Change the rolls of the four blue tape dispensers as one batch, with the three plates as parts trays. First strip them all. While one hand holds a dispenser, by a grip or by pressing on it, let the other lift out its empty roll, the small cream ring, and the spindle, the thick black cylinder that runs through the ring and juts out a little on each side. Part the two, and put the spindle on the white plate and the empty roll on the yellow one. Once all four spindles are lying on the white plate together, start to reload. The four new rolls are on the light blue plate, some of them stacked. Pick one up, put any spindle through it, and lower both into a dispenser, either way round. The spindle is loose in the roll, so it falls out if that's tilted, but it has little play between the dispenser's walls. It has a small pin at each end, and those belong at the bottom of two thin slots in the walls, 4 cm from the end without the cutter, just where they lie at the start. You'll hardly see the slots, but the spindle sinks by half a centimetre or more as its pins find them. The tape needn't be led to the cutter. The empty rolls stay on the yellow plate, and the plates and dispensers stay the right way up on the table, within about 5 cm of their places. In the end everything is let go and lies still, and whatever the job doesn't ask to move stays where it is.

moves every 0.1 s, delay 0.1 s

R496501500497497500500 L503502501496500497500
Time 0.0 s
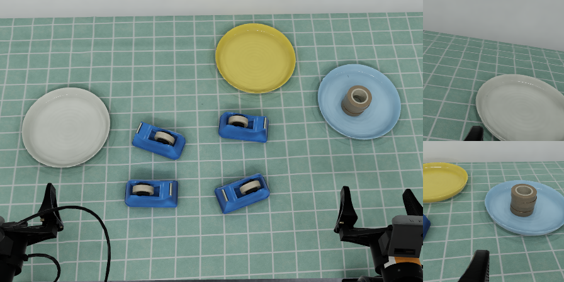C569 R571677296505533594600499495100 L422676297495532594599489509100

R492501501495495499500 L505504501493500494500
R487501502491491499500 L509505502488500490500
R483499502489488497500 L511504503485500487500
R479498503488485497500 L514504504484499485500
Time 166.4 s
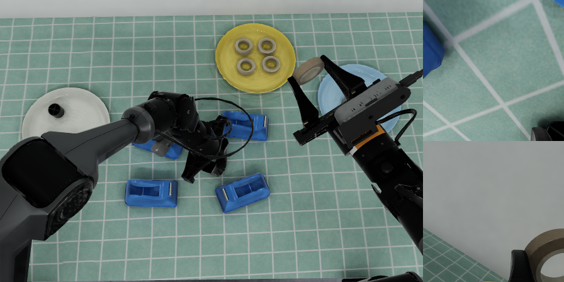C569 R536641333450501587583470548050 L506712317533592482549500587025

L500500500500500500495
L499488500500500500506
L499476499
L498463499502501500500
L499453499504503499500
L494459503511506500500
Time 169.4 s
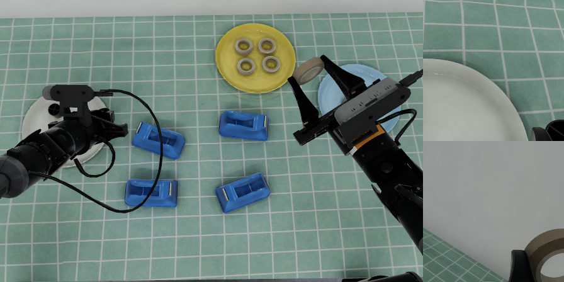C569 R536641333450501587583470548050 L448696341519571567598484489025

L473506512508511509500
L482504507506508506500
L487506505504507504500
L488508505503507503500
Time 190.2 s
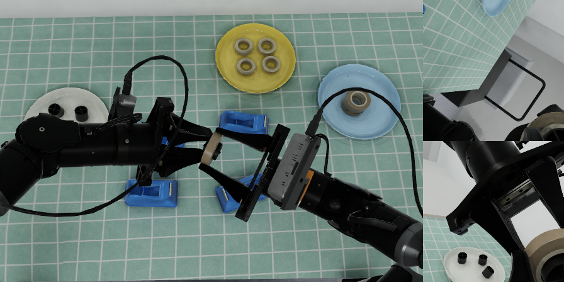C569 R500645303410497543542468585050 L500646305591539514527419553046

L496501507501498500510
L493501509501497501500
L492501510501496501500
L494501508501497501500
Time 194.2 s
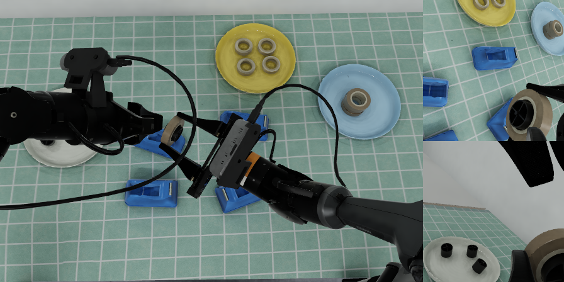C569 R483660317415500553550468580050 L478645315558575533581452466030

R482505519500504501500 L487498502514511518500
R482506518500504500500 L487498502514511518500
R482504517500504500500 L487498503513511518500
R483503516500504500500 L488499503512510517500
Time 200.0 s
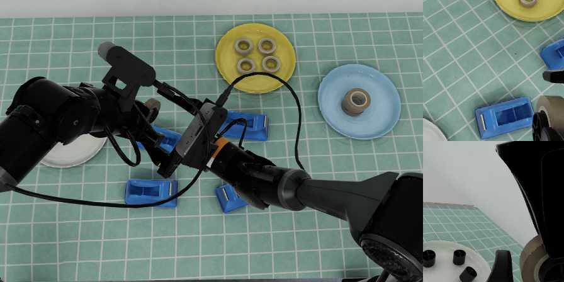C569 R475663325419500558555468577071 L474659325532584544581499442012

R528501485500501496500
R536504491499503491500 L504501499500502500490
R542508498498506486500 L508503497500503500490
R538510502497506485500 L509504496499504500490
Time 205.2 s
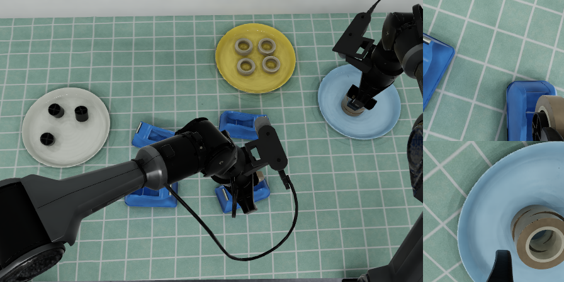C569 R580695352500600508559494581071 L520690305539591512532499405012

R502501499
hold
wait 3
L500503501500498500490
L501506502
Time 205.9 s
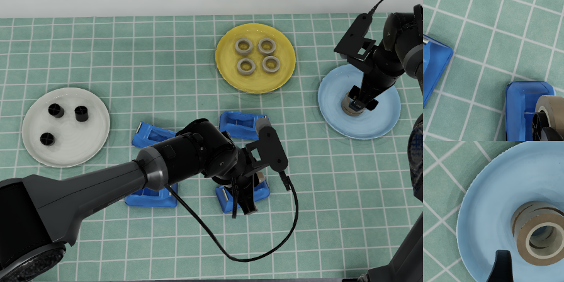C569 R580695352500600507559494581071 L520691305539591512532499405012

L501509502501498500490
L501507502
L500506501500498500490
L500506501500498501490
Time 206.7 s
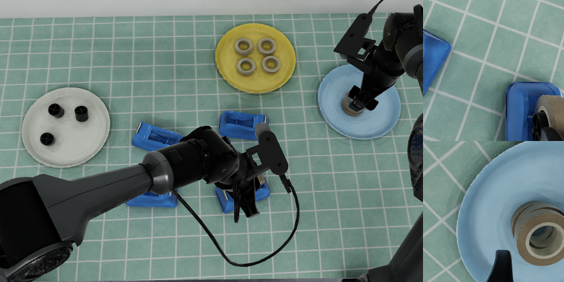C569 R580695352500600507559494581071 L521695305538591513535499406012

L499500502
L499500502
L499500502
hold
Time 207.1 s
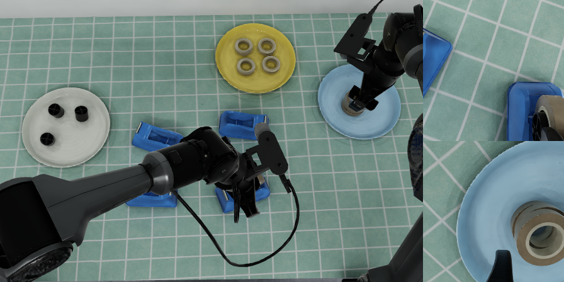C569 R580695352500600507559494581071 L520695305538591514536499407012

hold
hold
hold
L500501500
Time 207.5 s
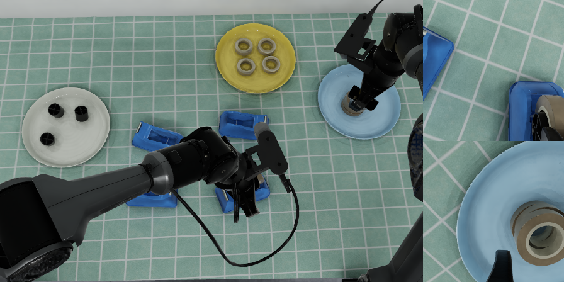C569 R580695352500600507559494581071 L520695305538591514536500407012

L501501499
L500506500
L500510500
L500509500
L500508500
L499509499
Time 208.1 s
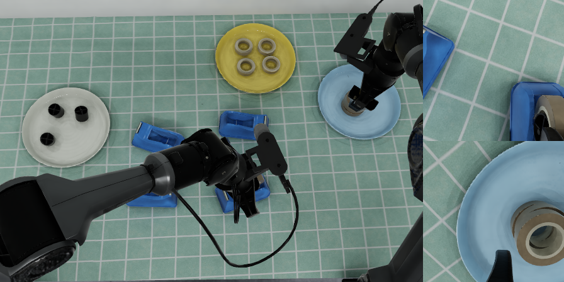C569 R580695352500600507559494581071 L521697306538591515536500407012

L499512499
L498514498
L498517498
L497517498
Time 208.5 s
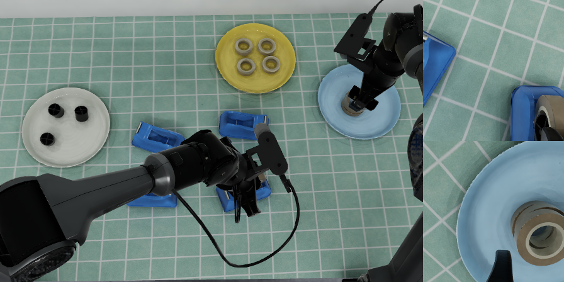C569 R580695352500600507559494581071 L521699306539591516536500407012

L498510498
hold
hold
hold
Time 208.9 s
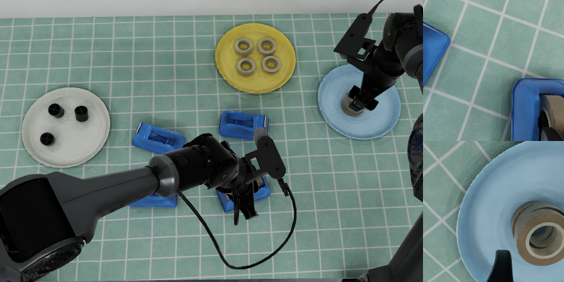C569 R580695352500600507559494581071 L521701305538591515536500407012

L500500500499500499514
L500500500499500499513
L495489499500500500509
L489479498
L478474502500499501522
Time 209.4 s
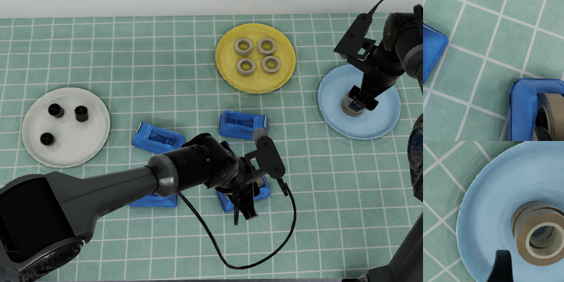C569 R580695352500600507559494581071 L520699305539591514535499407023

L468473508500498501522
L467478510500499501511
L464485512500498502500
L462489513499497502500
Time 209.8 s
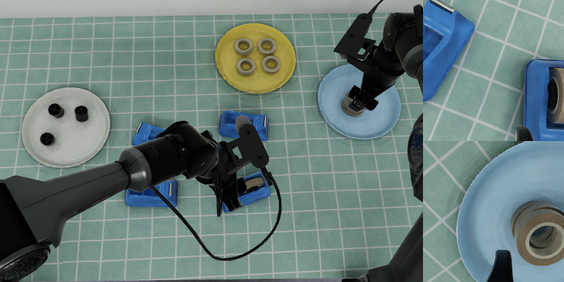C569 R580695352500600507559494581071 L510692308538591516538500408045

L459492513498497503500
L471494508498498502500
L471495508498498502500
L467495510498497502500
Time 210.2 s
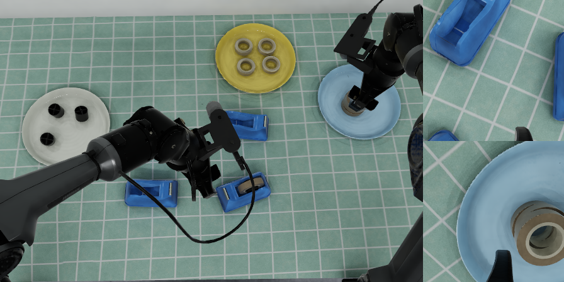C569 R580695352500600507559494581071 L498690313535592516542500409045

L460495513497496502500
L470496509498497502500
L471497508498496502500
L468497509497495502500
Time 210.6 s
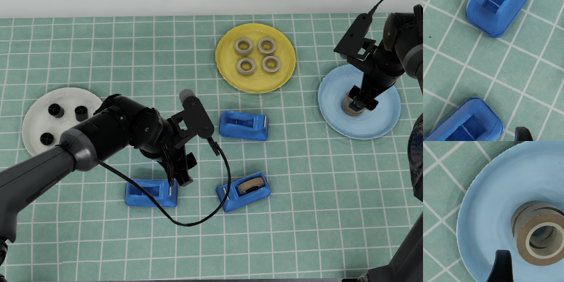C569 R580695352500600507559494581071 L487689318533593516547499412045

L461497511497494502500
L471497508498496501500
L471497507498496501500
L468497509497495500500
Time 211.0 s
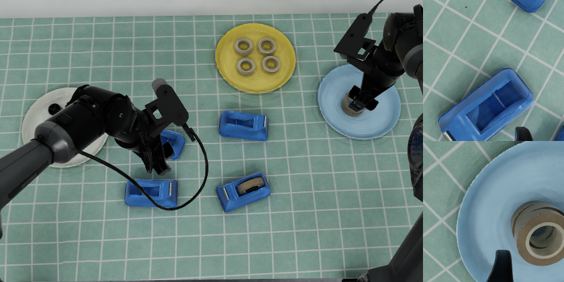C569 R580695352500600507559494581071 L478689321531594517552499415045

L462497512496494500500
L472498508497496500500
L472498507497496500500
L469498509497495500500
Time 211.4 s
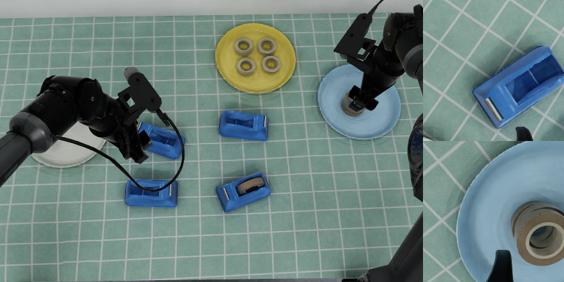C569 R580695352500600507559494581071 L467689326529594517558497419045

L462498512497494500500
L473498507498496500500
L474498508498496499500
L470498510498495499500
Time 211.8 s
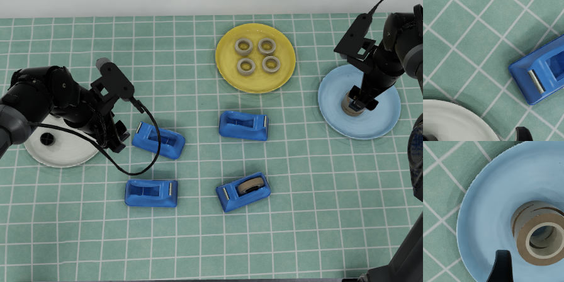C569 R580695352500600507559494581071 L457688330528594518564496423045

L463499513497493499500
L474499510497495499500
L475499511498496498500
L471499513498496498500
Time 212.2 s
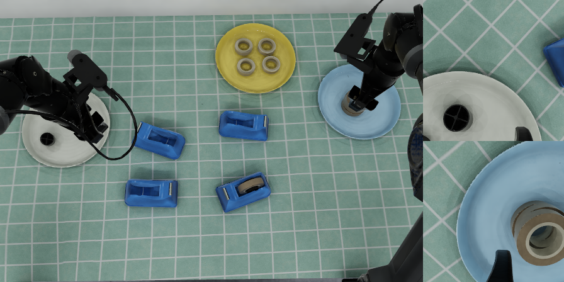C569 R580695352500600507559494581071 L446689334527594518569494428045

L464499516498495497500
L474498512499496498500
L475499511499497498500
L473500513499497497500
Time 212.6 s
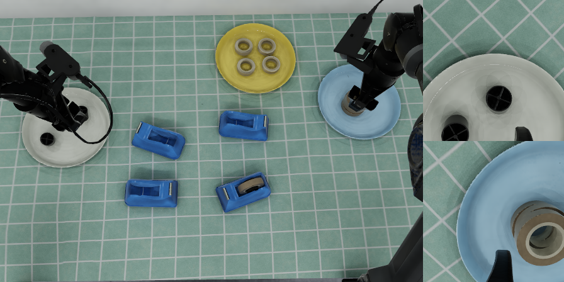C569 R580695352500600507559494581071 L435689338528594520574492433045

L470501514499497497500
L475500512499497497500
L490505509
L502509507
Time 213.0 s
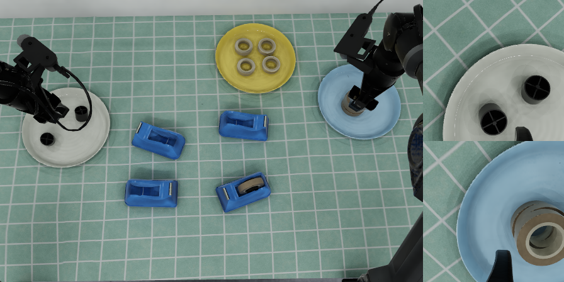C569 R580695352500600507559494581071 L426691343529594521577490437045

L507512506
L508510506
L507508506501501499500
L506507505
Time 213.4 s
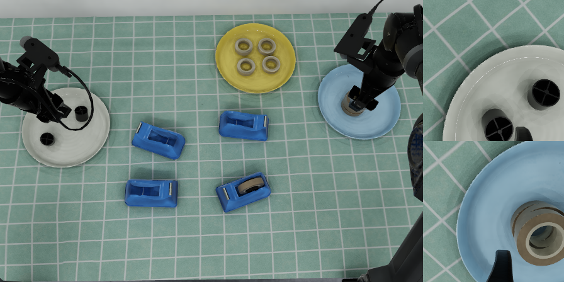C569 R580695352500600507559494581071 L427694344530593520577489437045

L506507504
L507508503
L507508503
L505506501
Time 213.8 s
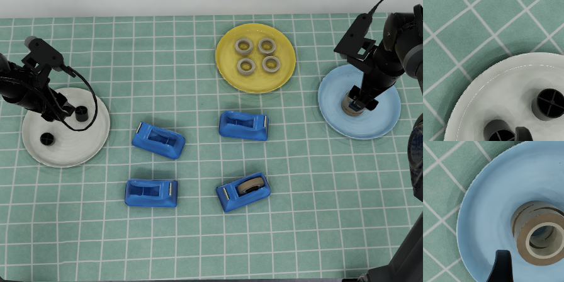C569 R580695352500600507559494581071 L429697345530593520576489436045

L504504500
L503502499
L503501499
L503501498
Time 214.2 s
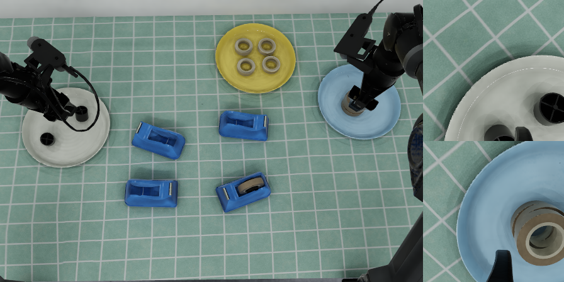C569 R580695352500600507559494581071 L429697346530593521576489436045

L503501499
L503501499
L502501499
hold
hold
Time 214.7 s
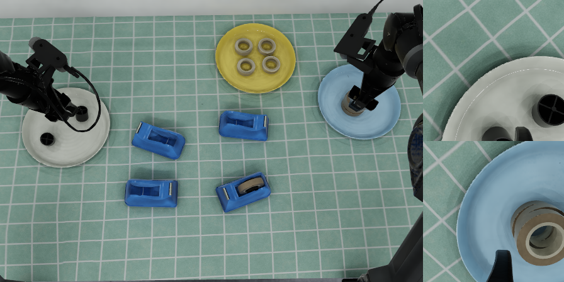C569 R580695352500600507559494581071 L429698346530593520576489436045

hold
R500508501497500501500 L505508501502503498500
R500516502495500501500 L511516503503504497500
R501521503495500501500 L513521503503505497500
R501522503496500501500 L513522504502504498500
R500519503 L509518504
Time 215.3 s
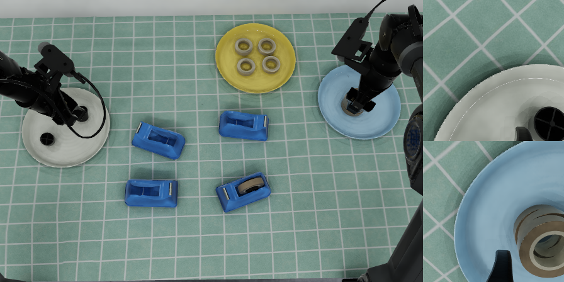C569 R580701352500600501559499581071 L433703346535592520572488432045

R499516503 L507515504
R499510503 L503509503
R498505503 L501505501
R498503501501499500486 L500502500501499500487
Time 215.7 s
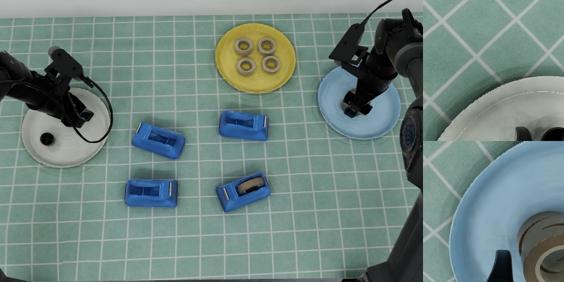C569 R580705353499600500559500581071 L435707348535591521572488431045

R498502500500499501486 L500501500500499500487
R498502500500500501493 L500500500500500500494
R498502500
hold
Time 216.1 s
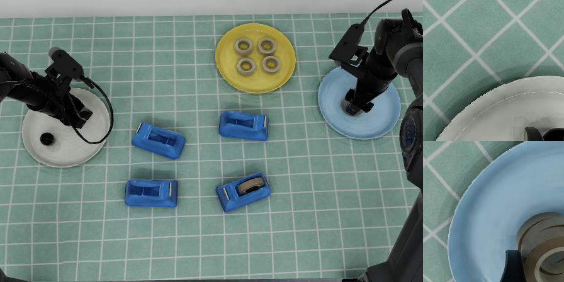C569 R581705353499600500559500581058 L435707347535591521572488431033

hold
R499501500500499500486 L499500500500500500487
R499501499500499500486 L499500500500500500487
R499501499500500500494 L499500500500500500494
R499501500500500500495
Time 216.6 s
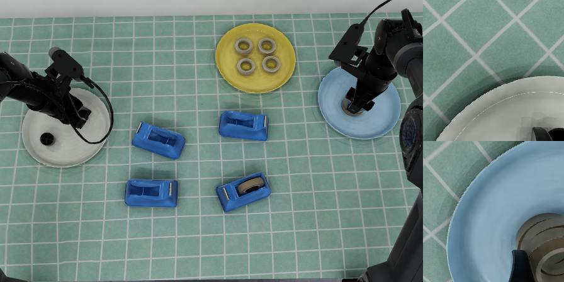C569 R581705353499600501559500581049 L435707347535591521572488431024

R499500500500500500495
R499500500500500500495
R499494499500500500505 L499493500500500500507
R500487498499500501500 L499486499
R500482497 L499481499
R500476499 L500477499
R501479501 L499482499
